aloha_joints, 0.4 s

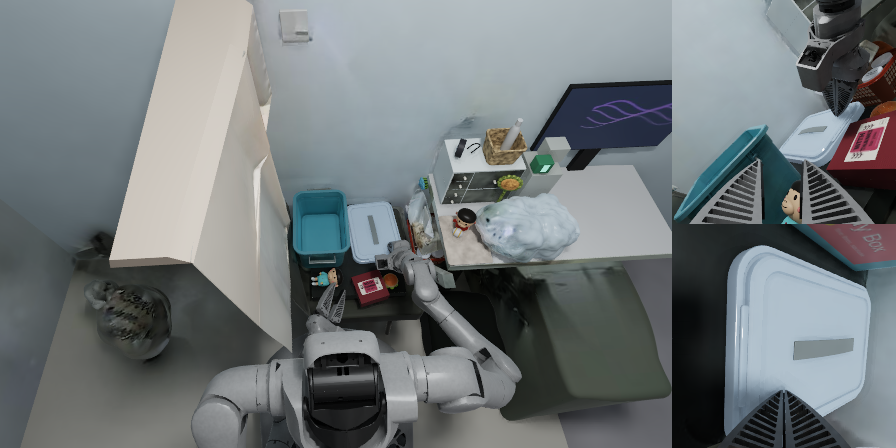R joints -54 -43 -23 -120 -56 -29 54, 560 -227 29, 66 7 -75, 74 11 66, 0. L joints 105 -1 17 -118 61 -18 9, 357 -14 124, 93 -36 -11, -33 -66 -67, 36. Camera -128 21 1352, 52 -3 -86, -5 -100 1
[1.832, -0.012, 0.293, -2.067, 1.067, -0.307, 0.157, 0.30, -0.939, -0.759, -0.399, -2.086, -0.981, -0.507, 0.946, 0.00]

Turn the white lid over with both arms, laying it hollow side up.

[1.832, -0.012, 0.293, -2.067, 1.067, -0.307, 0.157, 0.31, -0.959, -0.780, -0.370, -2.086, -0.956, -0.495, 0.942, 0.00]
